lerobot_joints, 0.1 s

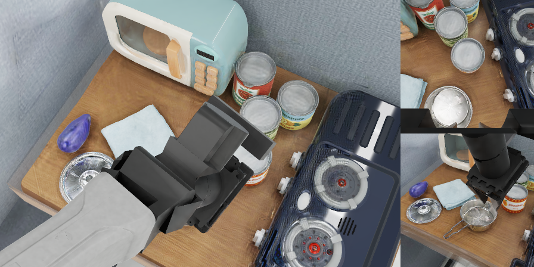R joints -13 76 47 -33 0 1, 268 -59 94, 46 -10 -88, -24 -97 -1, 32. Camera 95 -153 769, 36 20 -91, 47 -88 0
{"j1.pos": -12.7, "j2.pos": 76.1, "j3.pos": 46.9, "j4.pos": -32.9, "j5.pos": -0.2, "j6.pos": 1.4, "grip.pos": 43}

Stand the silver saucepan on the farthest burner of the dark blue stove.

{"j1.pos": -13.1, "j2.pos": 77.0, "j3.pos": 45.6, "j4.pos": -31.5, "j5.pos": 0.3, "j6.pos": 1.1, "grip.pos": 43}
